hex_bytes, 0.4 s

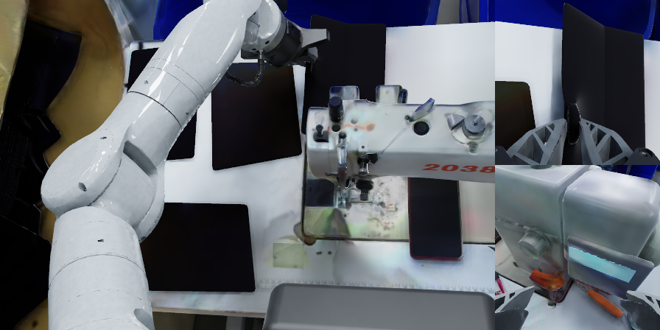R 426 772 214, -24 58 78, 95 -2 31, 79. L -67 879 601, 32 92 22, 95 -30 -11, 9. Camera 941, -17 89 42, 98 19 0

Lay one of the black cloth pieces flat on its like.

8008008008008008000007AB45473BBB980D8A4FFF
